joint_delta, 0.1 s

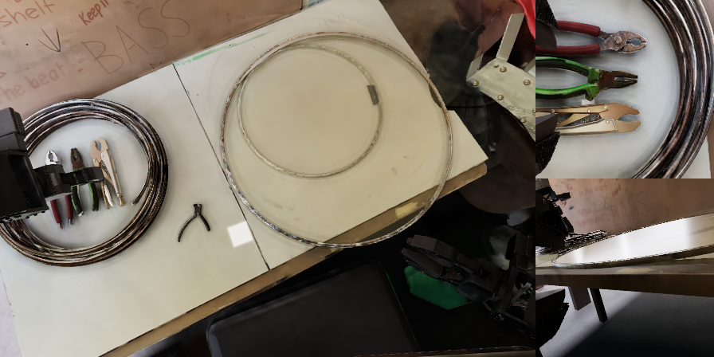R joints 66 -33 -16 -109 -106 34 34, 149 -246 22, 75 60 -28, -34 -2 -94, 46. L joints -69 56 -72 -74 112 61 36, 515 364 45, 25 0 -97, -1 -100 0, 70. Camera 212 40 764, 23 -8 -97, -35 -94 -1

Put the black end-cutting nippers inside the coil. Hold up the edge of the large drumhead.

L489534516420576514579501
